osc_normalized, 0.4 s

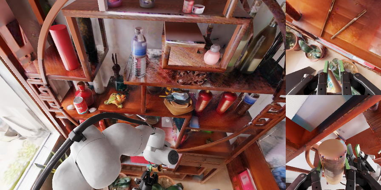R 293 -2 -18, 87 -31 39, 0 77 63, 50. L 367 22 68, 39 29 -87, 50 -86 -6, 28. Camera -57 65 1099, 69 5 -72, 8 -100 2

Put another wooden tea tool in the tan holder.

[0.000, 0.000, 0.000, 0.000, 0.000, 0.000, 0.77, 0.210, 0.262, -0.044, 0.081, -0.284, -0.284, 0.39]
